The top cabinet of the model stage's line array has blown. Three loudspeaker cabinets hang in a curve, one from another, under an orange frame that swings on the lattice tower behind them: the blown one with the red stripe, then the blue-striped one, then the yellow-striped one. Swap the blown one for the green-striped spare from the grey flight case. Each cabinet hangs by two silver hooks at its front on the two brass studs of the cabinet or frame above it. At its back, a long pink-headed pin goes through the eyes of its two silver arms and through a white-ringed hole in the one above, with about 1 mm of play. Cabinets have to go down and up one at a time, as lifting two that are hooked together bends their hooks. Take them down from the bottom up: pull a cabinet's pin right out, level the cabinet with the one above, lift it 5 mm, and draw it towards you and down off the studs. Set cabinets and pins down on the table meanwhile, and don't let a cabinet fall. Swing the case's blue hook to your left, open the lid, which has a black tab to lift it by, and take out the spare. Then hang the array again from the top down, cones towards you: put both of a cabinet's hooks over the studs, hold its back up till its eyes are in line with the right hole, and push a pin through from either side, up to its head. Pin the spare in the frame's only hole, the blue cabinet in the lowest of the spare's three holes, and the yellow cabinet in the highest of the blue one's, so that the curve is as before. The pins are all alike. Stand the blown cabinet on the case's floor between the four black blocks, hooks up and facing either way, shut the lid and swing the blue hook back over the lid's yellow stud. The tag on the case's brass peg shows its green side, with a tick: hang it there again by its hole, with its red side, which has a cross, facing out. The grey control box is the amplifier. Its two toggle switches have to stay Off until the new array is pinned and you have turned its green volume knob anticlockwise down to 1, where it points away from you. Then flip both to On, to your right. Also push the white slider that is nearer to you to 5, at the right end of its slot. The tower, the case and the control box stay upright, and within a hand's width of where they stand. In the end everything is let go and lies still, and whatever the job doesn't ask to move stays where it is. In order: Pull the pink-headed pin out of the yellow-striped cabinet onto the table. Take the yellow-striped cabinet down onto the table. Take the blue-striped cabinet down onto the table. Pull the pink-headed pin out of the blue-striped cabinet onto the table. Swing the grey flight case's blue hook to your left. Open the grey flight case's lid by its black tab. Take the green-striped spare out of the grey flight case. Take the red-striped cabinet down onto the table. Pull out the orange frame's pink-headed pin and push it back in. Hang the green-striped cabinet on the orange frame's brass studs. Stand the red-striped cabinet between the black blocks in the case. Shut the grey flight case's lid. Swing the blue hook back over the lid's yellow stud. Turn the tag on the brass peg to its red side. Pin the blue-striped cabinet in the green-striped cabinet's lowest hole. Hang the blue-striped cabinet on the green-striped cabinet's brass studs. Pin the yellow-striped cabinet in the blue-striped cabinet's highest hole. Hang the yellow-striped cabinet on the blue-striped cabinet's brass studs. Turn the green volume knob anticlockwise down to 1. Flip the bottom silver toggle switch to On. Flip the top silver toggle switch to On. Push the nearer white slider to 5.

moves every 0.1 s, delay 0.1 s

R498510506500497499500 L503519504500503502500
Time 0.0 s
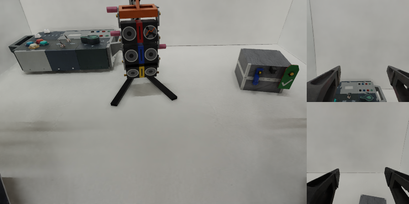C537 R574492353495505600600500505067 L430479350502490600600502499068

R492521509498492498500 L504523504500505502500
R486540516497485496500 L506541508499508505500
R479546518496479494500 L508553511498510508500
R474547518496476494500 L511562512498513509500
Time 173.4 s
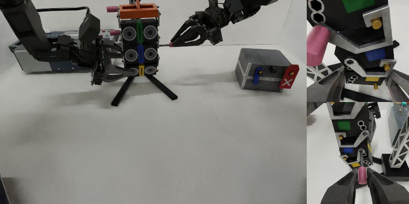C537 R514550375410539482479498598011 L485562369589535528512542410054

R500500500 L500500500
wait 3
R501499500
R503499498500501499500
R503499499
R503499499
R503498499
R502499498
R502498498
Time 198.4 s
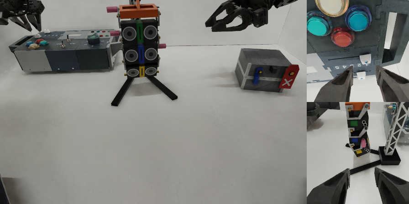C537 R538539375408535484482499598035 L390552426497591540401492512031

hold
hold
hold
L501507503
L501513507500500501500
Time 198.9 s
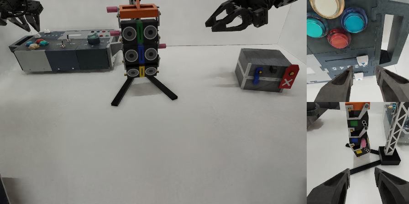C537 R538539375408535484482499598035 L390553426497592540401492512031

L501515508
L503513507
L504507505
L504502503
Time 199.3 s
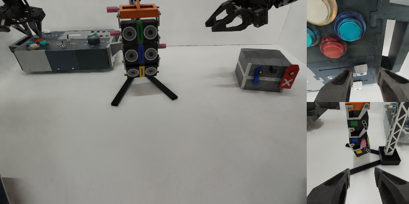C537 R538539375408535484482499598035 L389558427496592540401491512031

L512499503
L520498503
L528498503
L532497502
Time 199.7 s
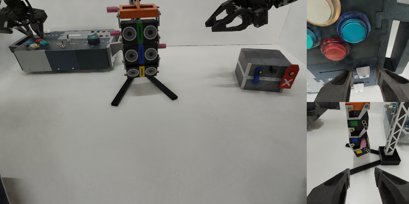C537 R538539375408535484482499598035 L391558428496591540401490511031

L534497501
L537496501
L538496502
L537496502
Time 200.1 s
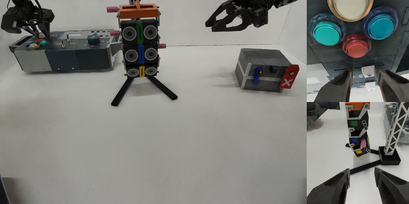C537 R538539375408535484482499598035 L397558428495591540401490510031

L533496501
L531496500
L524497500
L519497500
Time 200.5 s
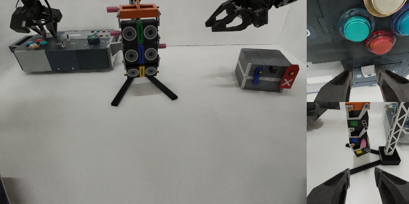C537 R538539375408535484482499598035 L403558429495591540401490511031

L516497500
L515497499
L515497499
L515496500
L513497500
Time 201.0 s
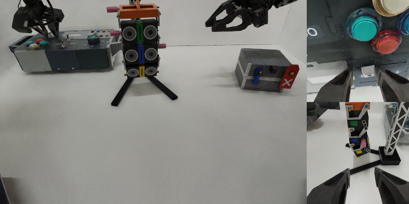C537 R538539375408535484482499598035 L405558429496591540401490512031

L507496500
L503497500
L503497500
L503497501
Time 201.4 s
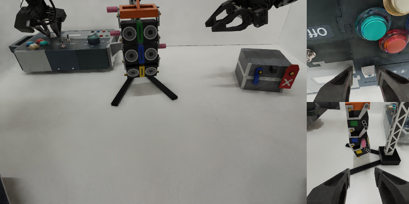C537 R538539375408535484482499598035 L406558429496592540401490512032

L502497501
L503498502
L502498501
L502498501
L502499501
L502499501
L502500501
L502500501
L502500501
hold
hold
L502499501
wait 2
L500486497
L498474492
L505461485497500500511
L508459479493500500511
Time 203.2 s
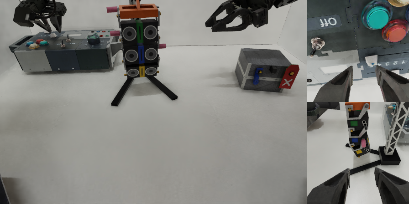C537 R538539375408535484482499598035 L411549428498591540401492514036

L504460473490498501519
L502460473489497501513
L502456474490497501519
L504456475490497501513
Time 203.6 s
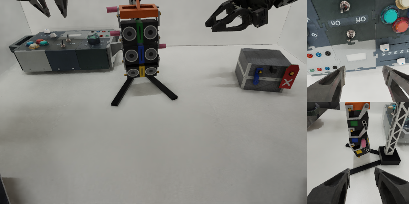C537 R538539375408535484482499598035 L420535419499596529402495516059

L495472484493497502508
L487488492497497502500
L480500497499496502500
L478501499500496502500
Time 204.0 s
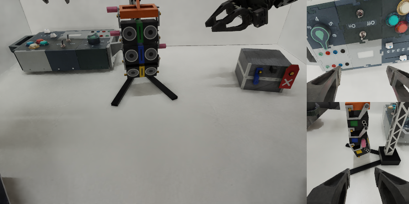C537 R538539375408535484482499598035 L424527416499597524402495517066

L478503499499496501500
L478503499499496501500
L480503499499496501500
L484503500500497501500
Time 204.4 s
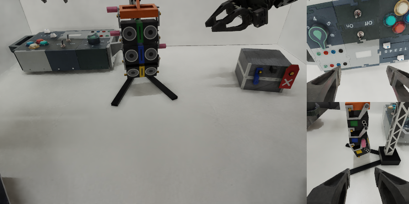C537 R538539375408535484482499598035 L421527415498597524401494515066

L491503500
L498503500
L500503499
L500503500
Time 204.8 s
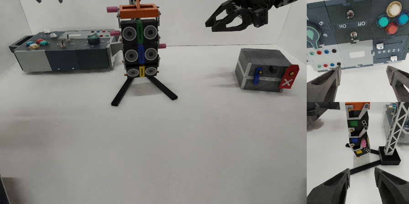C537 R538539375408535484482499598035 L419527416497597524401494514066

L500503500
L500503500
L500503500
hold
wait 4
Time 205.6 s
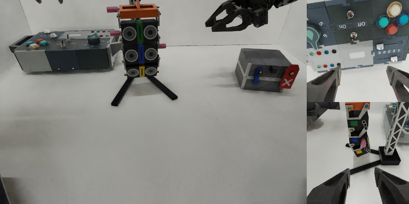C537 R538539375408535484482499598035 L419527416497597524401494514066

hold
hold
hold
hold
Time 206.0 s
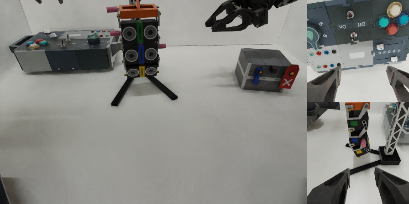C537 R538539375408535484482499598035 L419528416497597524401494514066

hold
hold
hold
hold
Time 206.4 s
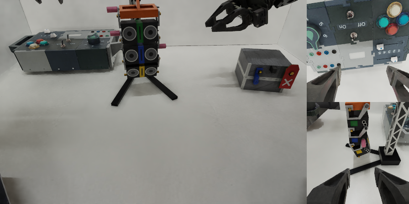C537 R538539375408535484482499598035 L419528415497597524401494514066

hold
hold
hold
hold
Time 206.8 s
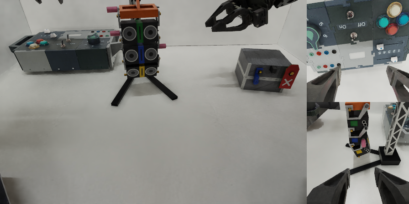C537 R538539375408535484482499598035 L419528415497597524401494514066

done
